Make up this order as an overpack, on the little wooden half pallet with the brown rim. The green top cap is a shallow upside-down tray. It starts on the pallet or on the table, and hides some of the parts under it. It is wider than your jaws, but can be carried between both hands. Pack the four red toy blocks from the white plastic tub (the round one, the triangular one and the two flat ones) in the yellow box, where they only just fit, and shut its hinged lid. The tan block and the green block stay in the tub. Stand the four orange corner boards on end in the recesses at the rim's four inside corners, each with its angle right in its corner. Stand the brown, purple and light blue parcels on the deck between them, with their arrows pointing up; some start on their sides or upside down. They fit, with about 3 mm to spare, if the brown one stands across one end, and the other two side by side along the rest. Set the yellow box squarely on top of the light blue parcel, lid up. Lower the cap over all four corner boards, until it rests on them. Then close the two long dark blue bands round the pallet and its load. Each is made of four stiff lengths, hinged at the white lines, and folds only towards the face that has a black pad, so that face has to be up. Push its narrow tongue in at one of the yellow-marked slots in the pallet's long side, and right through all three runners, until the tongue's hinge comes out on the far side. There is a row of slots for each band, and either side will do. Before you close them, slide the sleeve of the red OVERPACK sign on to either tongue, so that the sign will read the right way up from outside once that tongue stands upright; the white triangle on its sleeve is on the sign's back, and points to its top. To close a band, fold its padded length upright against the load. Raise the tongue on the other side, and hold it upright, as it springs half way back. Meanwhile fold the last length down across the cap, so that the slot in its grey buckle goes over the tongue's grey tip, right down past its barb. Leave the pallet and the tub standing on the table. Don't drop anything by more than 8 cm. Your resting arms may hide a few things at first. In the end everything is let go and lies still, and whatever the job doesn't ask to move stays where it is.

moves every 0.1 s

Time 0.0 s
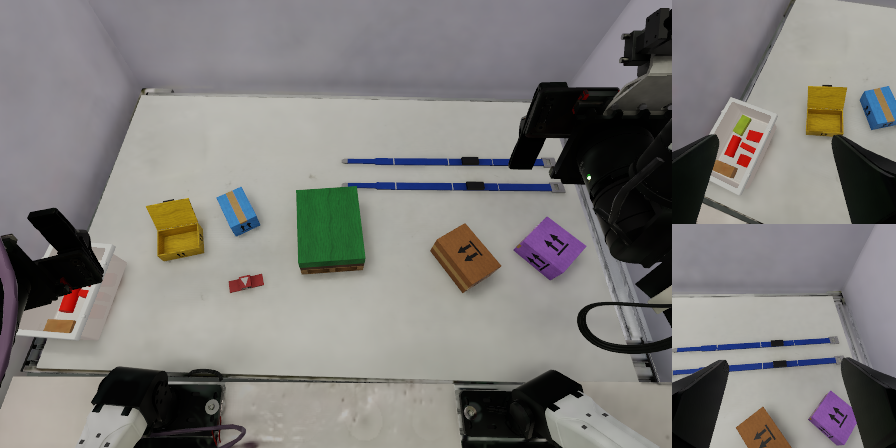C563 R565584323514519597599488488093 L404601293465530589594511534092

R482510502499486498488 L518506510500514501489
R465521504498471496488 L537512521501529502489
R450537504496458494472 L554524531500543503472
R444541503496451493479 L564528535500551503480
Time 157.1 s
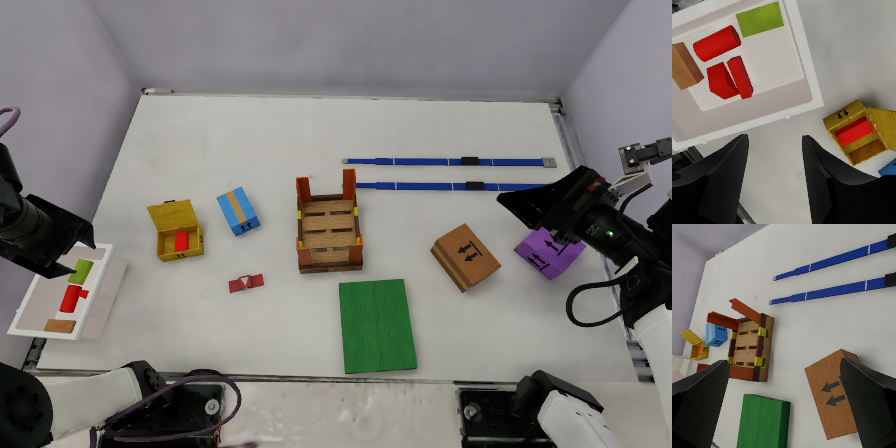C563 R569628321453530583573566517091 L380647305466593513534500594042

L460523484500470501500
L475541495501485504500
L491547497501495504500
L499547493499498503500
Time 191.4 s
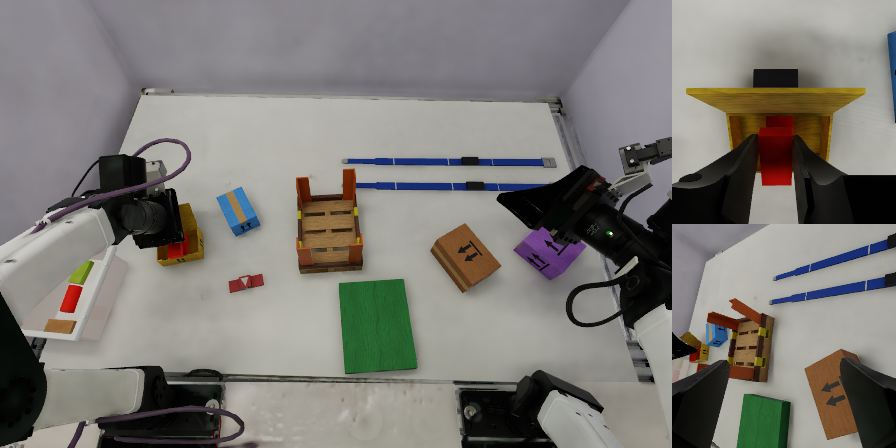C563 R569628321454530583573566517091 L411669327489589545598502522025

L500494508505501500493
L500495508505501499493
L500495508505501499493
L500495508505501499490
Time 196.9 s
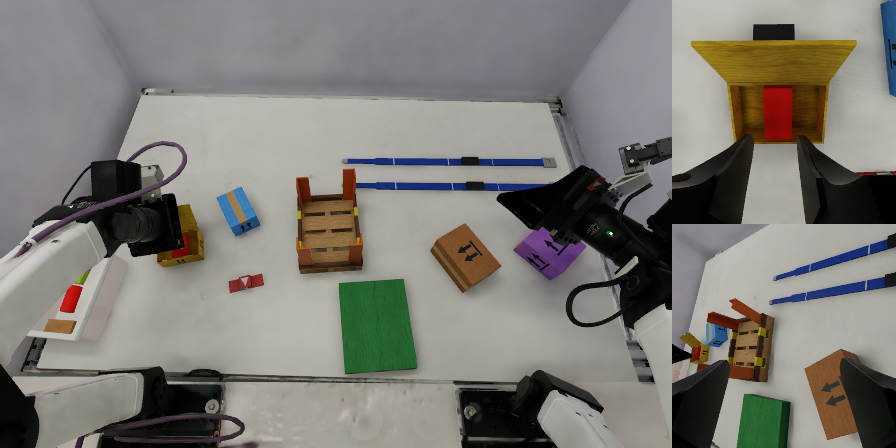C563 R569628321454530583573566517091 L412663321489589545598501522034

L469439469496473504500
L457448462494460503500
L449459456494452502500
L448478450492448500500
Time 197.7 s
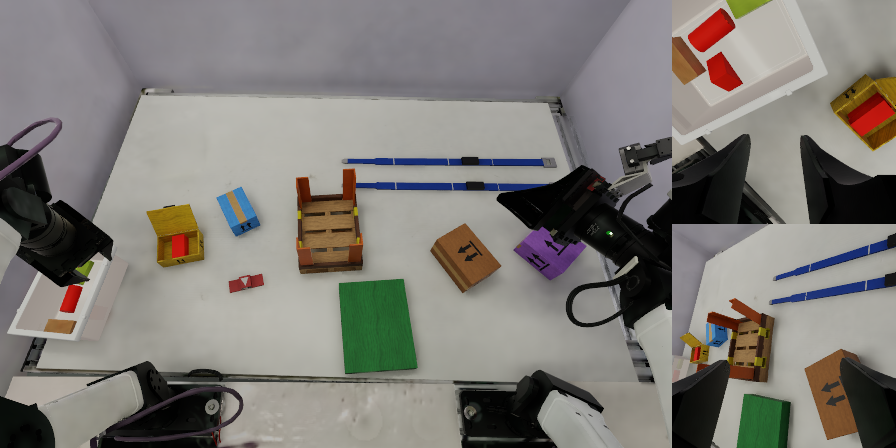C563 R569628321454530583573566517091 L387649301464592514550506586040

L458494459494450496500
L460506468497457498500
L463518476499464500500
L475531484499479502500
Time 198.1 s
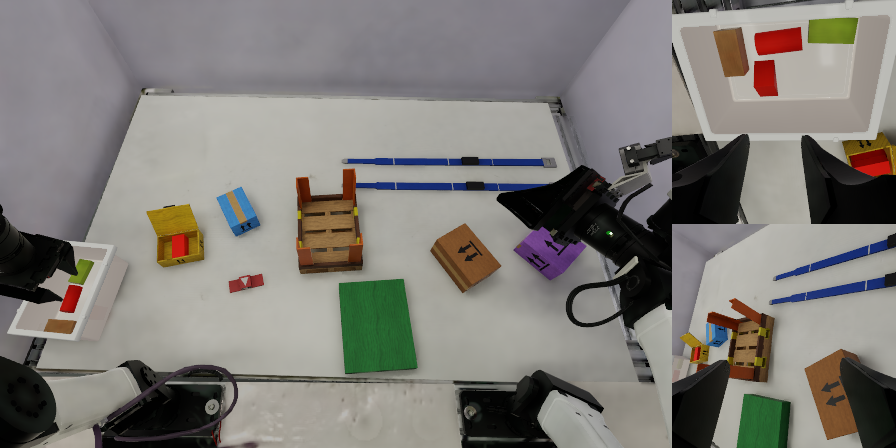C563 R569628321454530583573566517091 L375651294466594497512507599041

L485542490499490503500
L495543490497496502500
L497537491497498502500
L495521494498498502500
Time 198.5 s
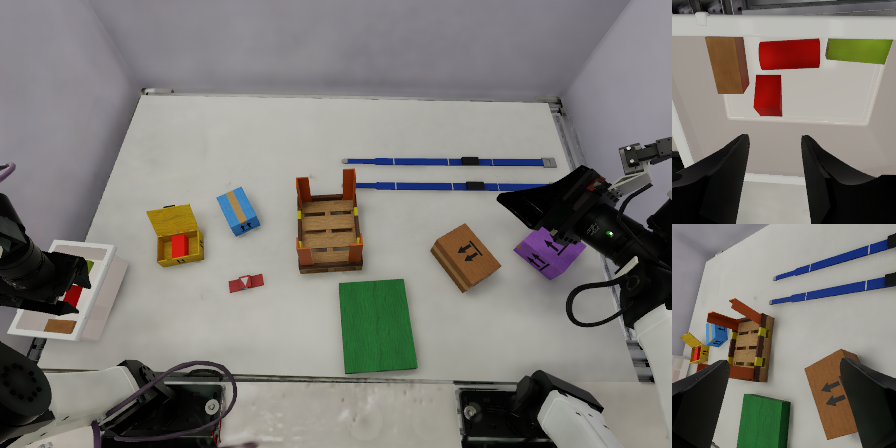C563 R569628321454530583573566517091 L375664292467594494508509599041

L494510494499498503500
L494503494498498503500
L496501492498498502500
L497501490497497501500
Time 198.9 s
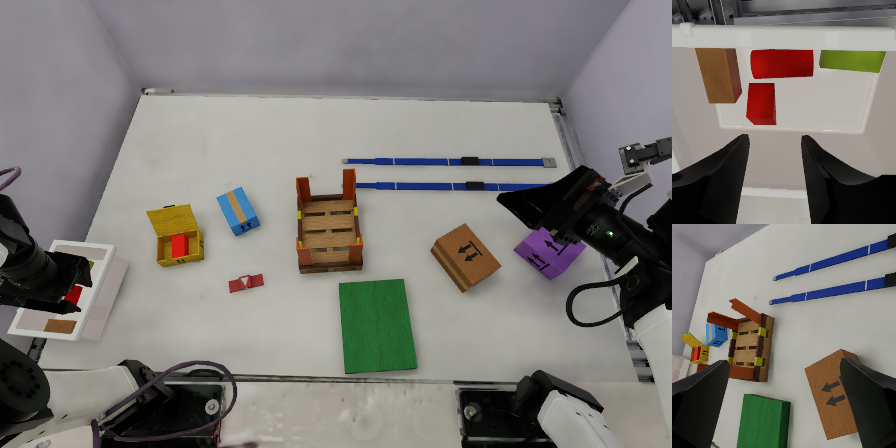C563 R569628321454530583573566517091 L374666293466594496508507599041

L498502489496498501500
L499501490496498501500
L500501491497498500500
L500500494
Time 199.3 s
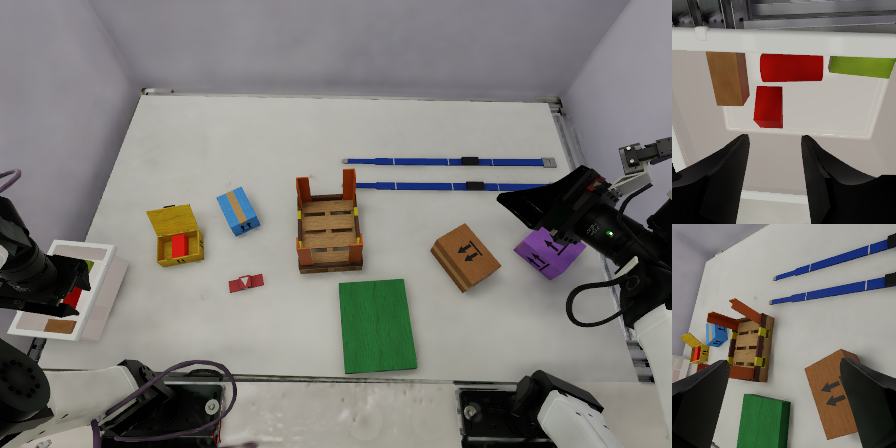C563 R569628321454530583573566517091 L373666291465593494507509599041

L500500496
hold
L502500499
hold
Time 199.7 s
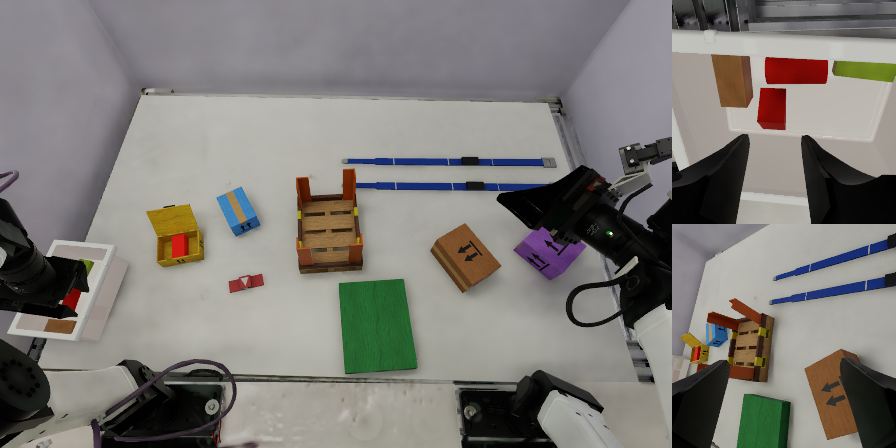C563 R569628321454530583573566517091 L373666290465593493506510599041

hold
hold
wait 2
L500501502501501500500
L500502503
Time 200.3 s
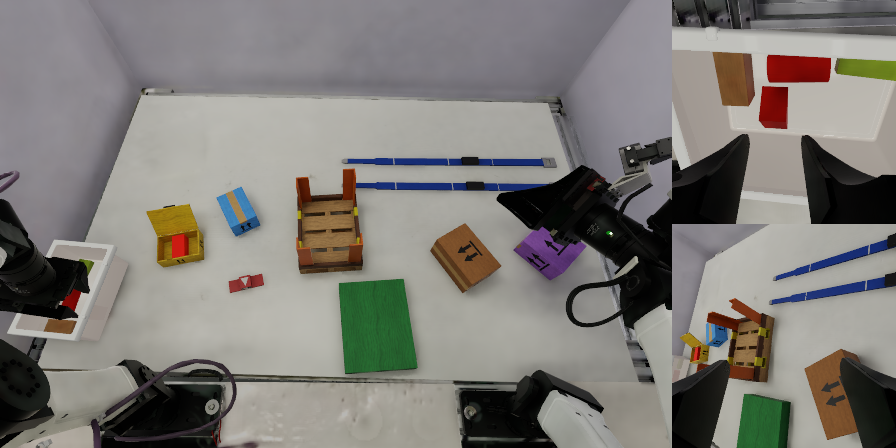C563 R569628321454530583573566517091 L373666290465593492506510599041

L499506502502501500500
L498508502
L498509502
L496508502503501501500
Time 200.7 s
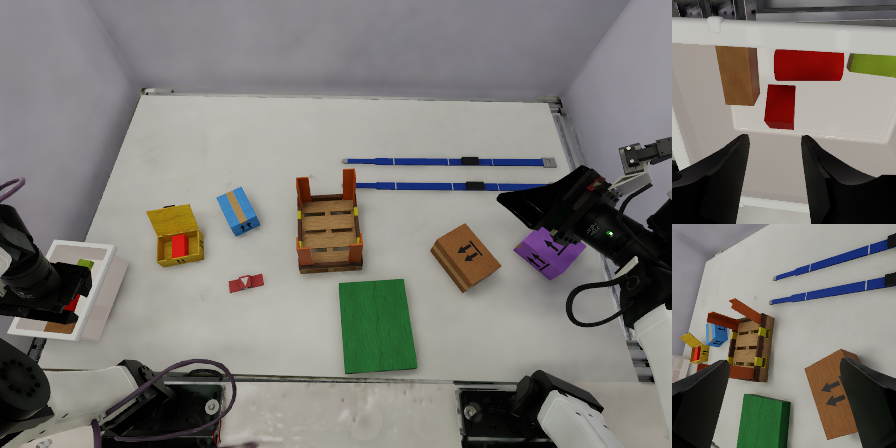C563 R569628321454530583573566517091 L374669288466594491505512599041

L496507503503501501500
L497507502
L497506502502502500500
L497504503502502500500
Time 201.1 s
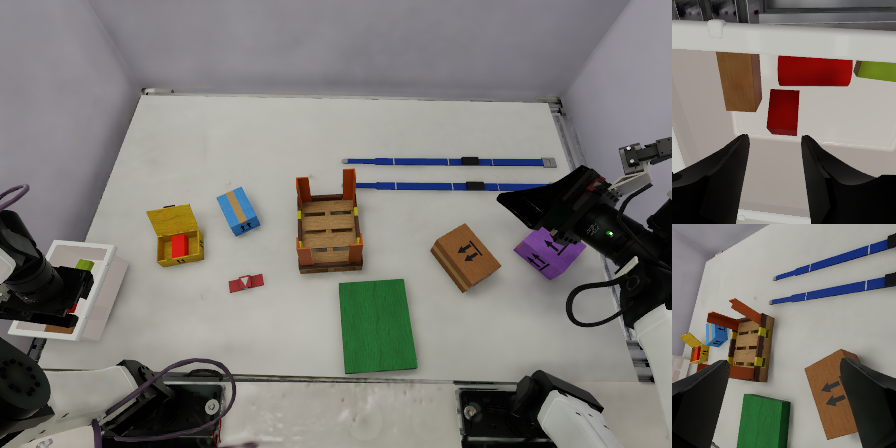C563 R569628321454530583573566517091 L374671287466594491505511599041

L497502504
L498501505502503500500
L498501505502503500500
L498501505502502500500
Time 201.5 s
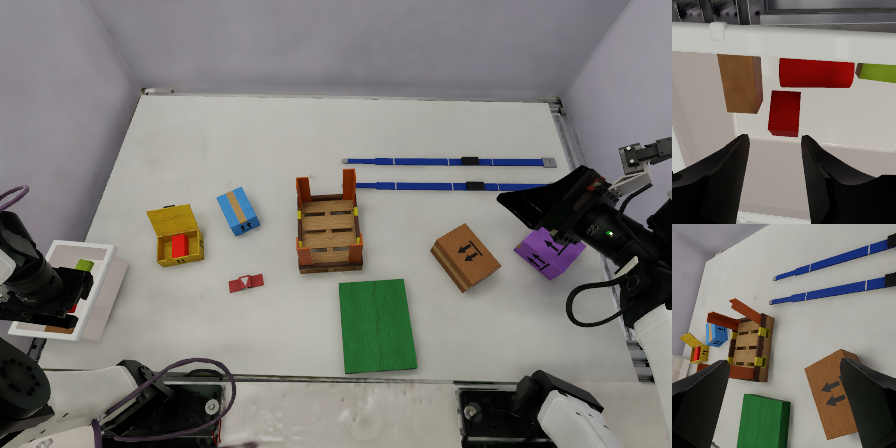C563 R569628321454530583573566517091 L374671287466594491505511599041

L498501505
L498501505
L499501503
L500501502
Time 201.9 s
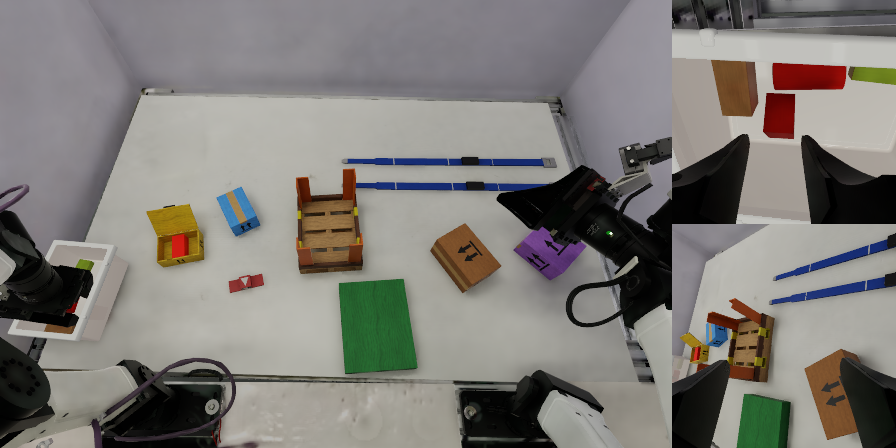C563 R569628321454530583573566517091 L374671288466594493506510599041

hold
hold
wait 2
L499502500
L498504501500500501500
